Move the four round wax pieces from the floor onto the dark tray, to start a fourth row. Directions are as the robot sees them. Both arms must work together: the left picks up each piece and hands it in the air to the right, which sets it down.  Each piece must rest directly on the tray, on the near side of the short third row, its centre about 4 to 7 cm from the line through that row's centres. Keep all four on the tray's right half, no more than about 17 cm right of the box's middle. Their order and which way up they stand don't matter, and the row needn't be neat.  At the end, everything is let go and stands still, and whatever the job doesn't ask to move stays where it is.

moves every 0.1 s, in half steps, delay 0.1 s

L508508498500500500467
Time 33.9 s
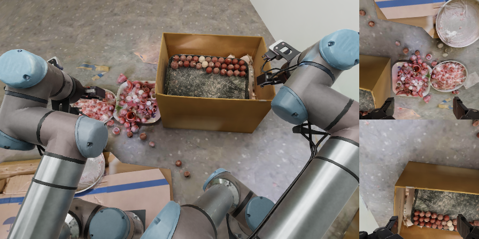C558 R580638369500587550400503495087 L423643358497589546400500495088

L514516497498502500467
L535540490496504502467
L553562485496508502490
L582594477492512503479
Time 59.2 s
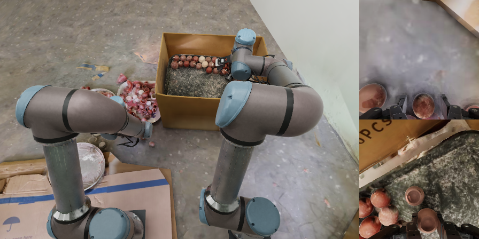C558 R567717443501598518442515420030 L425775390500600500400500501054

R498514502 L502504500500502500460
R498506500500500502515 L502502500500502500460
R498502500500500502515
R498500500500500502515 L502498500500500500460
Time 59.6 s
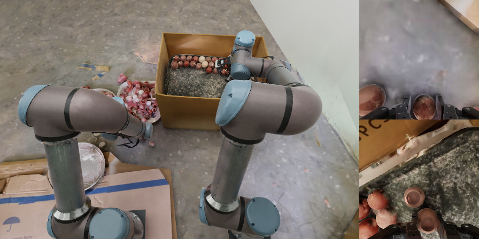C558 R566719443501598518442515420030 L426776390500600500400500501030

R500500500500500500515 L500498500500500500470
R500500500500500500511 L500498500500500500470
L500498498500500500470
hold
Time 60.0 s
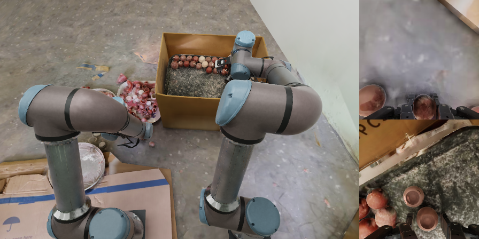C558 R566719443500598518442515420045 L426776390500600500400500502030

hold
R502490498 L500486500
R500480496 L500474500
R501452490 L500440500502500498490
R501422488 L500408500
R495384478492500507509 L514364499516506493490
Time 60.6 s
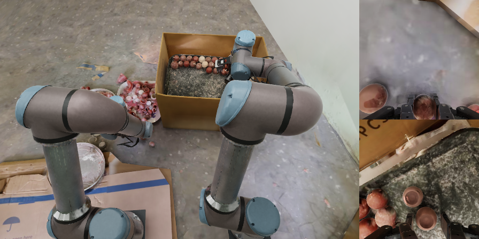C558 R566716442500598517442514420045 L426772390500600500400500502030

R488354467483500515509 L528330498529512488490
R467336450462502530509 L557308493547518479490
R448328435445502543509 L581296491560526474490
R427340423431504554500 L609298489574530467490
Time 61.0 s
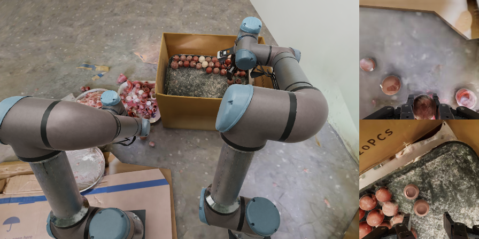C558 R564700438493599507442502419054 L430751390506599513400505507030

R411354414420504561500 L629300486584536463490
R397382409416504567500 L649310481593538460490
R389400409414504569500 L664316478599542458490
R383420409412504569500 L674322475603542456490
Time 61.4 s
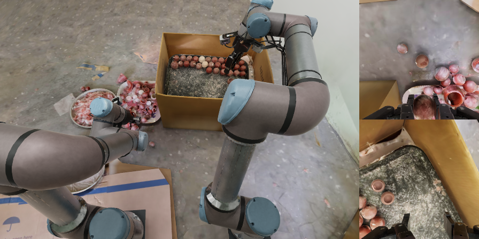C558 R553684428468591475446461426054 L446728389525586544404515525030

R379434410412504569500 L680324473603544456490
R375444410412504569500 L682326471603544456490
R373448410412506569500 L682328469601544456490
R367452408412506569500 L682328471597542458490
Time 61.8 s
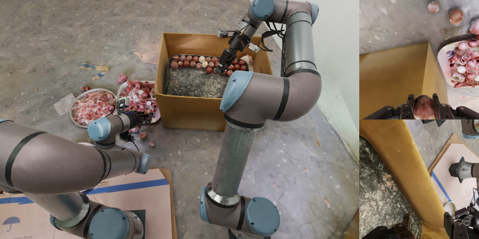C558 R539677416445564447462424448054 L468707387548555569414515548030

R366454404412506567500 L680328473593540460490
R368460402418504563500 L671336483582534465490
R372466402426504558500 L661342492572530468490
R387474411441504544500 L636362506556522475490
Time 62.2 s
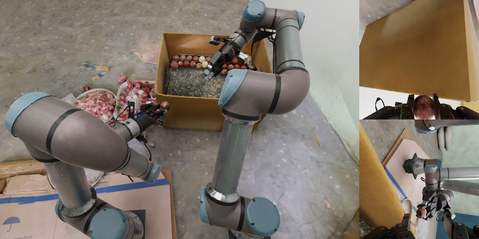C558 R521671403431520431488402484054 L491685385567515573426505567030

R401482418454502535500 L613380517541518481490
R424488437469502522500 L583410521527512488490
R443494450481502513500 L559432524516506493490
R464496468490500507500 L537456518508504497490
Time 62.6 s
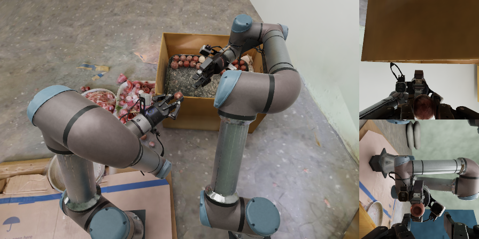C558 R512670395429502430499400499054 L502674387571502570430501571030

R477496481 L521474511
R489496489 L512486507
R494496494 L506494504
R496496496 L504496502
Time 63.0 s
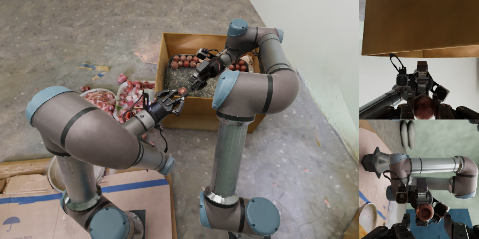C558 R510670393429499430500400501054 L504671388572500570430500572030

R498496498
R498496498
hold
hold
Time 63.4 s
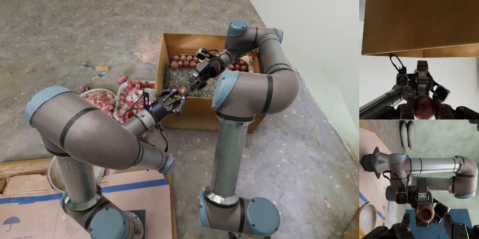C558 R509669393429499430500400501054 L504670388572500570430500572030

hold
R491500491
R483502483
R468502470
R457502457
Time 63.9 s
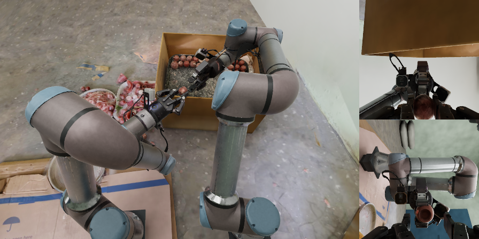C558 R508669392429499430500400501054 L505670388572500570430500572030

R456502459
R462502464
R474502474
R485502485
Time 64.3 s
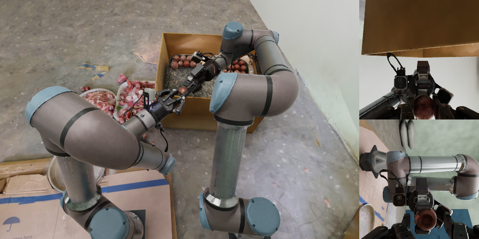C558 R503669387429499430500400501054 L505670388572500570430500572030

R493502492502500500460
R496502498502500500460
R498502500502500500460
R500502500
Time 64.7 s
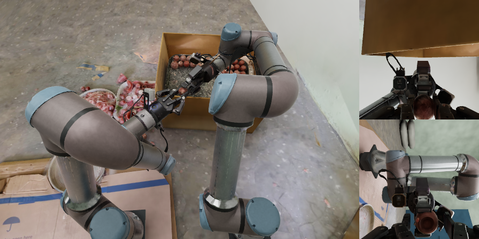C558 R502669386429500430500400500039 L504670388572500570430500572030

R500500500500500500461
R500500500500500500469
R500500500500500500469 L500502500500500500525
R500500500500500500469 L500502500500500500525
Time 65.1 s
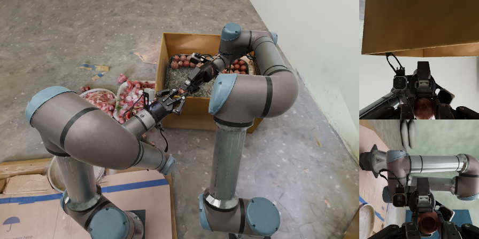C558 R502669386429500430500400500031 L504670388572500570430500572030

L500502500500500500525
L500502500500500500525
R509500509 L492502494500500500527
R517500515 L485500485500500500511
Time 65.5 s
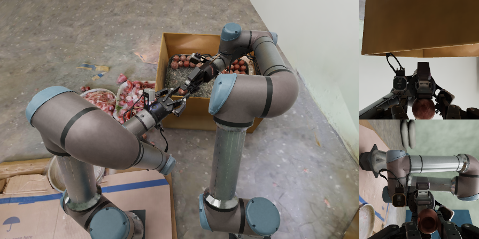C558 R502669386429500430500400500031 L504670388572500570430500572055

R542500541506500494490 L460504465498498502507
R564502562513500489490 L439508448494498504507
R593508590534500472490 L405536442479492511500
R615514611553498457490 L379568442465488518500
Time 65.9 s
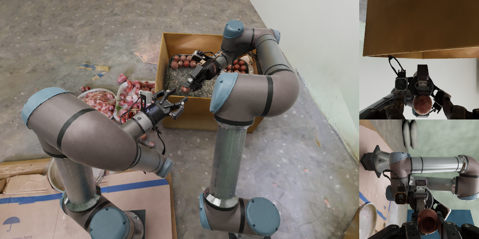C558 R507669391429505430498400496031 L499671384571502570430500571061

R627520622570498444490 L364608458446482529500
R630524626582498435490 L355638473430476536500
R629526624591498429490 L358658491417472543500
R627528622595498428490 L364670504409468546500
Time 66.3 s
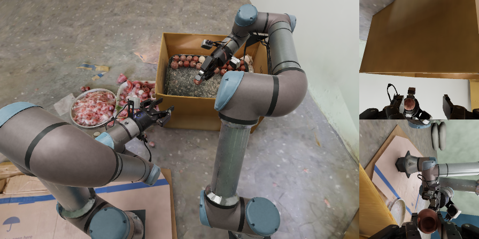C558 R521672404435540435476409467031 L483685380564528572424507564061

R623532620597498426490 L371672512405468550500
R621534618597498426490 L377672518403466552500
R619544618597498424490 L382670521403466552500
R617550617597498424490 L386672521402466554500
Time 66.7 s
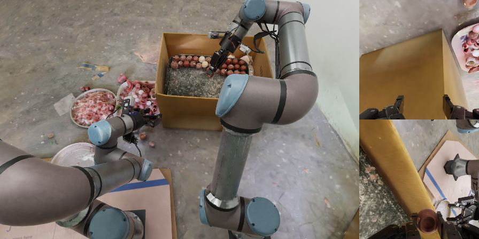C558 R536677418455579459453440435031 L469706382544566560414513549061

R613572617597498426490 L388676521403466552500
R611590617597498426490 L393682519403466552500
R596614606586500435490 L401692518407468550500
R578634593576500443490 L409698516413470547500
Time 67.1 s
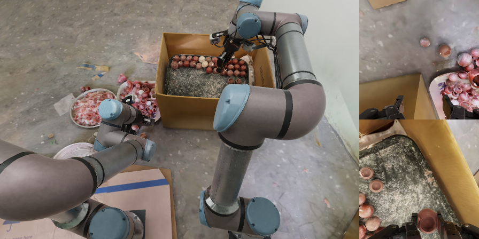C558 R549687432483598495443486419031 L456728385520593532406510531061

R556632572553500459490 L425694513429476540500
R535628552534500474490 L439688512444482531500
R520602533517500485490 L459666508463488520500
R511584521508500493490 L474646506477492513500
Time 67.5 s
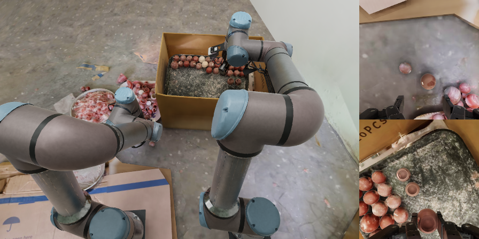C558 R556702441499599516443513419031 L447751387503600505402502521061

R505556512 L484612503488496507500
R504536506 L492582503496498504500
R502522504 L496552502
R502512502 L498530502
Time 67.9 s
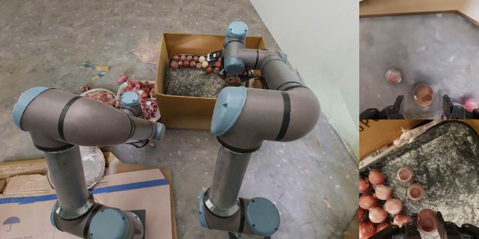C558 R556708442501598518443515419031 L445764387500600500402500519061

R502508500 L498514502
R502506500 L498508500
R502506500 L500502502
L500500502
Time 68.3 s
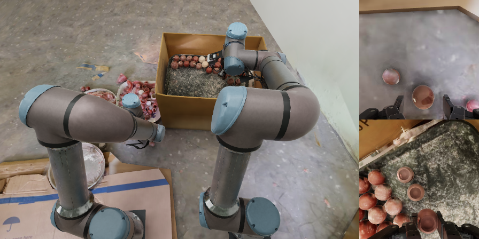C558 R556709442501598518443515419031 L445766387500600500402500519061

L500500500
hold
hold
hold
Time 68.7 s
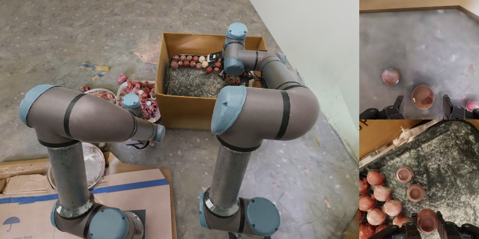C558 R556709442501598518443515419031 L445767387500600500402500519061

hold
R500504502 L500512500
R500512502 L500524502
R500528506 L502542502
R500544508 L502556502
R500548508 L502554502
R500546508 L502548502
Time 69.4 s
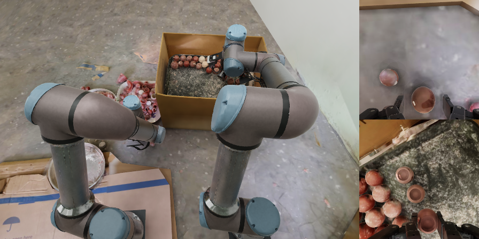C558 R556713443501598518443515419031 L445772387500600500402500519061

R500540506 L502534502
R498532506 L502522502
R498522504 L502512502500500500460
R498514502 L502506502500500500460
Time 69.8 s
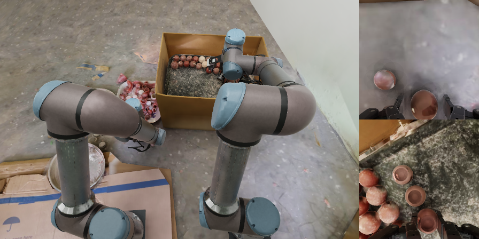C558 R556718444501598518443515420031 L445775387500600500402500519061

R498508502498500502514 L502502502500500500460
R498504500498500502514
R498502500498500502514 L500498500500500500460
R498498500500500500514 L500496500500500500464
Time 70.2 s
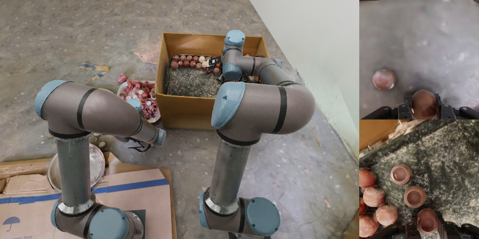C558 R556718444500598517443514419040 L446776388500600500402500519036

R500498500500500500510 L500498500500500500464
L500498500500500500464
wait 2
R500490500 L500486500
R500480498 L500476500
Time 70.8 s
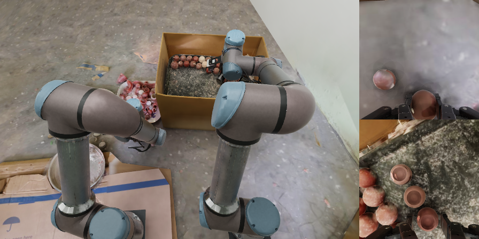C558 R556718444500599517443514419045 L446776388500600500402500519036

R500452492 L500446500
R499428488 L500420498
R495390476490500507516 L508380498512504493490
R490362465481502515516 L518348497525510486490
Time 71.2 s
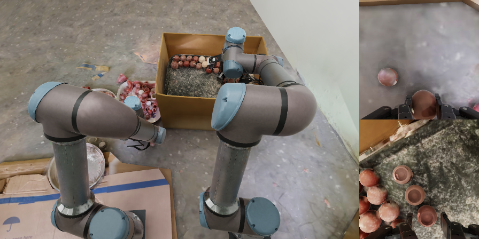C558 R556713443500599517443514419045 L446768388500600501402500519036

R475344450460502532516 L536322496544516475490
R464336438443502545516 L555306493558520468490
R447348425428504556500 L575298493573526460490
R435360416420504563500 L591296490583528455490
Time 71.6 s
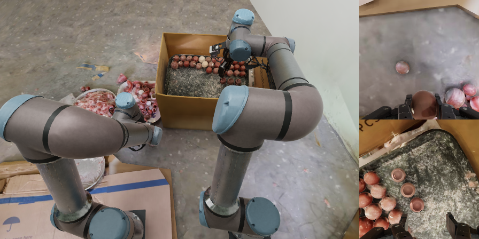C558 R553694437487599500442492419061 L450747388511598519403506525036

R424386407416504565500 L605302486589532451490
R416402405414504567500 L615306483593532450490
R408420404414504567500 L625312480597534450490
R404434404414506569500 L632316476597534448490
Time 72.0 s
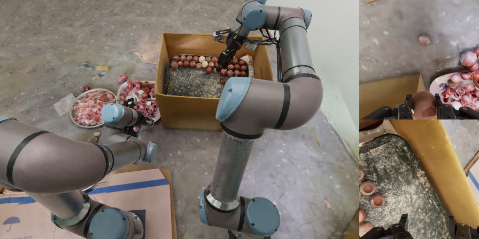C558 R542680425458583463450445433061 L465721387537576553411513543036

R400444404414506569500 L636316476599534448490
R398450404412506569500 L640318475597534448490
R394454401412506567500 L640318479593532450490
R390456399414504567500 L641316481589532451490
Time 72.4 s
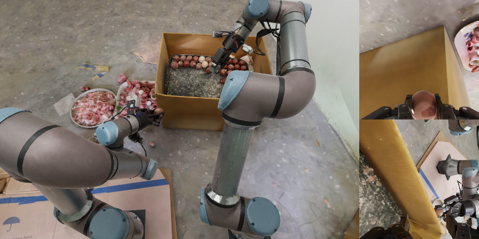C558 R530674412438550439470413460061 L482699385558540571420510560036

R390462399420504561500 L633328490577528459490
R390468399426504558500 L624338500566524464490
R402478408439504546500 L606362511552518471490
R411484418452504535500 L589384520539514478490
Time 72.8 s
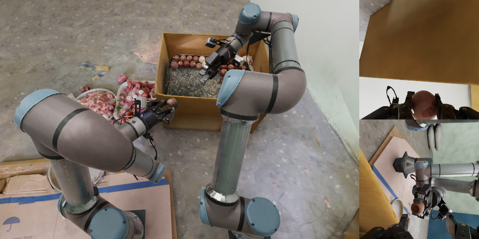C558 R519670402430517430490401486061 L496681385569512572428503569036

R432492436468502524500 L565414522525508488490
R447496453481502515500 L547438521514504493490
R466498468490500507500 L529462516508502497490
R479496481 L515478511
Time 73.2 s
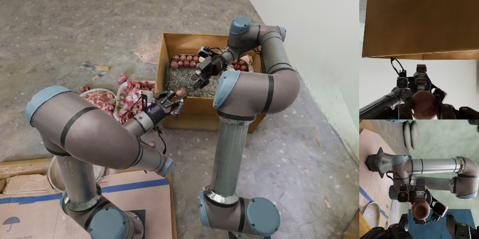C558 R511670394429501430500400499061 L503671387572501570430500572036

R489498489 L508488506
R494498494 L504494504
R496498498
R498500498
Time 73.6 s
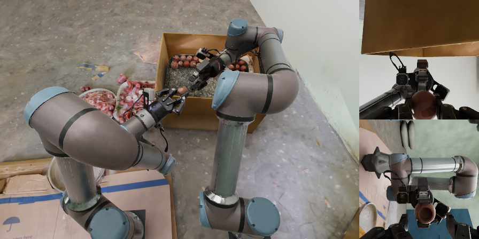C558 R509669393429500430500400501061 L504669388572500570430500572036

hold
R491500489
R483500483
R468500468
R457500457
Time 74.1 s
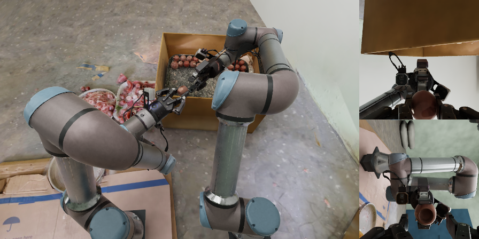C558 R508669392429499430500400501061 L505669388572500570430500572036

R456500459
R462500464
R474500474
R485502485
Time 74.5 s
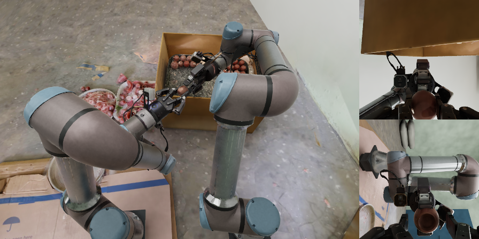C558 R503669387429499430500400501061 L505669388572500570430500572036

R493502492502500500460
R496502498502500500460
R500500500500500500460
R500500500
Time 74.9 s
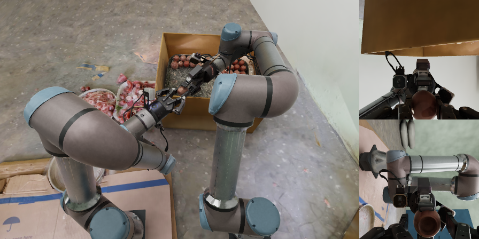C558 R502669386429500430500400500041 L504669388572500570430500572036

R500500500500500500460
R500500500500500500463
R500500500500500500463 L500502500498500500525
R500500500500500500463 L500502500498500500525
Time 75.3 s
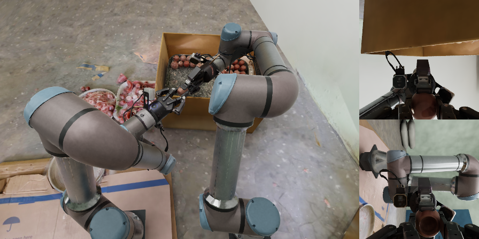C558 R502669386429500430500400500037 L504669388572499570430500572036

L500502500498500500525
L500502500498500500525
R509500509 L493500492500500500522
R517500517 L485498485500500500506
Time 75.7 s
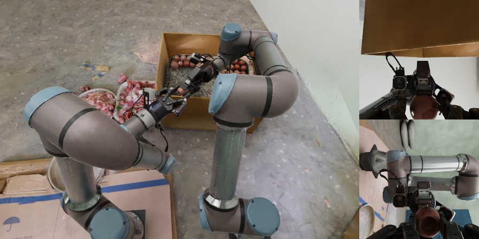C558 R502669386429500430500400500037 L504670388572501570430500572061

R540502539508500495490 L466496466
R562504560515500489490 L449494449
R587508586536500472490 L436494438
R606514607555498457490 L430496432
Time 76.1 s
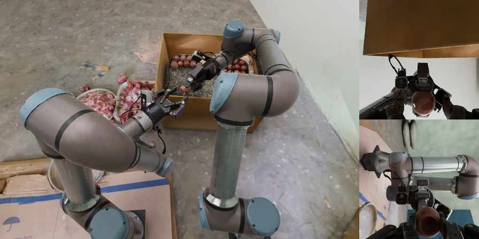C558 R507669391429505430497400496037 L500670384572501570430500572061

R613520619572498444490 L440496440
R616522625582498435490 L449496451
R610522625591498429490 L466496468
R607526625593498428490 L479496481
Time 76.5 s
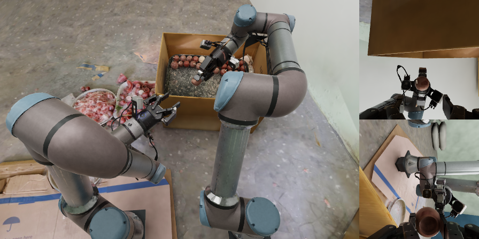C558 R521673406437546437472411463037 L493670377572501570430501572061

R601530624595498426490 L489496489
R594532626597498426490 L494496494
R588542626597498426490 L496494498
R584548627597498426490 L498496498
